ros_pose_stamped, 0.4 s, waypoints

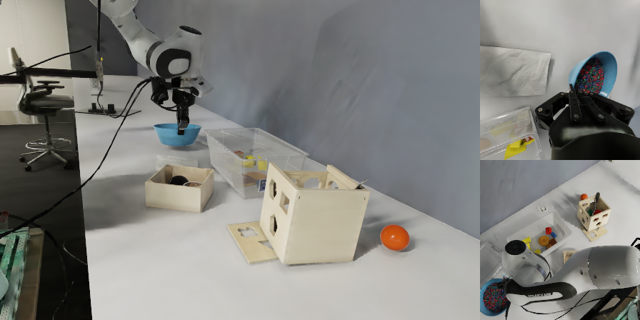R 529 446 89, 3 35 -94, 14 93 35, 4. Camera 208 -636 356, 44 85 -31, 90 -44 5
pose: {position: {x: 0.5292, y: 0.4457, z: 0.0887}, orientation: {x: 0.073, y: 0.981, z: 0.179, w: 0.001}}
gripper: {position: 0.0042}

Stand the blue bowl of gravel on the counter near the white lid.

pose: {position: {x: 0.5329, y: 0.4535, z: 0.0698}, orientation: {x: 0.083, y: 0.978, z: 0.191, w: 0.015}}
gripper: {position: 0.0004}
